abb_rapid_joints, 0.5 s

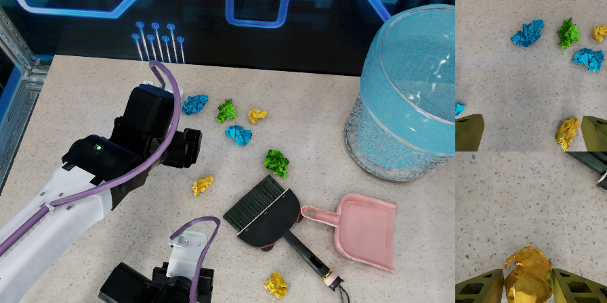R joints 65 127 97 -50 28 66, 261 80 41, 48 -6 -87, -6 -100 3, 34. L joints -22 110 91 -32 -10 -13, 485 140 160, 63 -6 -77, -11 -99 -1, 72. Camera 167 7 759, 44 3 -90, 9 -100 1
T_ROB_R: MoveAbsJ [65.3,127.5,96.7,-49.7,28.2,65.9], vmax, fine, tool0;
T_ROB_R: g_MoveTo 33.8;
T_ROB_L: MoveAbsJ [-21.7,110.3,91.4,-32.4,-9.8,-12.7], vmax, fine, tool0;
T_ROB_L: g_MoveTo 72.2;

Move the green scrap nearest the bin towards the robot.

T_ROB_R: MoveAbsJ [57.4,105.8,96.6,-57.3,35.5,53.8], vmax, fine, tool0;
T_ROB_R: g_MoveTo 29.5;
T_ROB_L: g_MoveTo 72.4;
